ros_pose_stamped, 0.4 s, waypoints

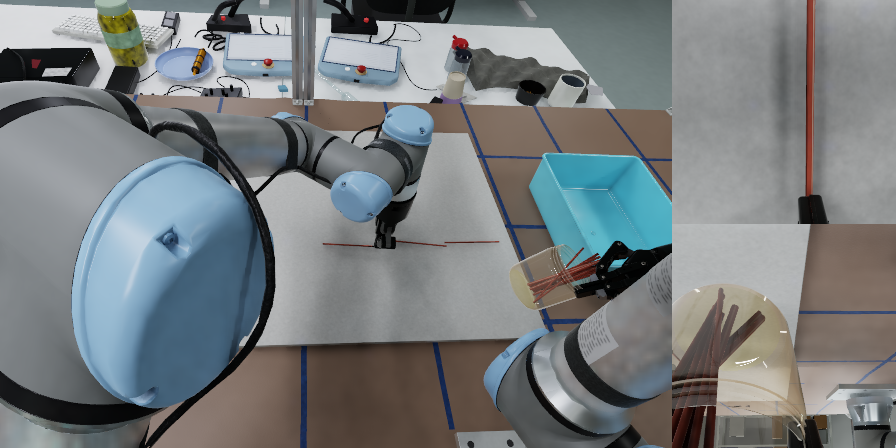R 291 -451 169, -1 86 -50, -100 -1 0, 4. L 480 -163 33, 0 0 -100, 100 -6 0, 2. Camera 4 2 711, 61 -9 -79, -5 -100 7
right_pose: {position: {x: 0.2911, y: -0.4505, z: 0.1691}, orientation: {x: -0.615, y: 0.610, z: 0.355, w: 0.350}}
right_gripper: {position: 0.0040}
left_pose: {position: {x: 0.4801, y: -0.1629, z: 0.0334}, orientation: {x: -0.729, y: -0.684, z: -0.002, w: 0.000}}
left_gripper: {position: 0.0017}

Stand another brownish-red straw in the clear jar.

right_pose: {position: {x: 0.2912, y: -0.4505, z: 0.1691}, orientation: {x: -0.614, y: 0.611, z: 0.355, w: 0.351}}
right_gripper: {position: 0.0000}
left_pose: {position: {x: 0.4681, y: -0.2897, z: 0.1047}, orientation: {x: -0.701, y: -0.695, z: 0.090, w: -0.132}}
left_gripper: {position: 0.0004}
